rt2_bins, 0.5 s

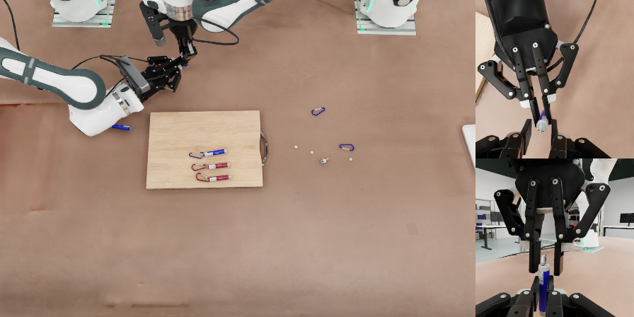R 256 -145 92, -63 77 0, 77 63 -1, 13. L 251 -134 119, 5 -9 -99, -91 -40 0, 27. Camera 872 23 1030, -32 0 -95, -1 100 0

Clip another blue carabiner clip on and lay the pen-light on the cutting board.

0 128 128 126 128 128 128 255 135 137 158 128 129 128 178
